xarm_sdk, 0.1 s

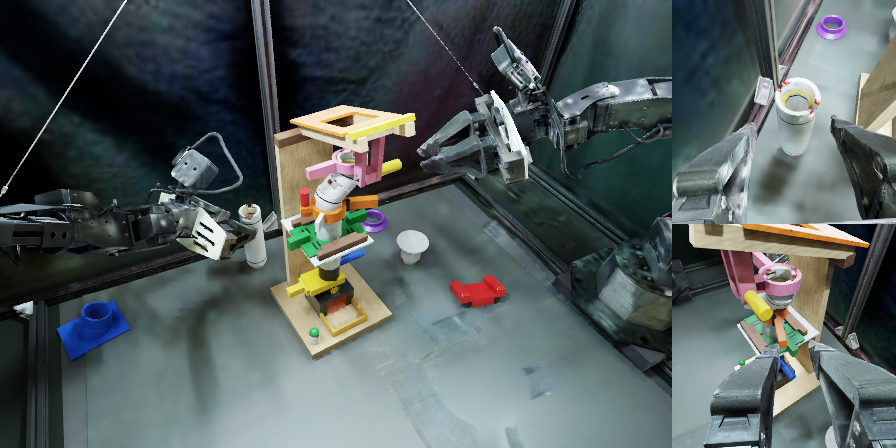R 187 -140 288, 40 87 -31, 91 -42 0, 22. L 357 93 115, 36 -79 -50, -91 -42 1, 61. Camera -225 189 633, 67 -32 -67, -42 -91 1
right.set_servo_cartesian([187.0, -139.7, 288.4, -179.8, -72.1, 65.2])
right.set_gripper_position(267)
left.set_servo_cartesian([357.5, 92.8, 115.2, 179.3, -60.2, -64.7])
left.set_gripper_position(749)

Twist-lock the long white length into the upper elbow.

right.set_servo_cartesian([187.4, -140.2, 290.7, -180.2, -72.2, 65.7])
right.set_gripper_position(280)
left.set_servo_cartesian([359.3, 80.7, 109.8, 180.0, -60.3, -66.3])
left.set_gripper_position(757)
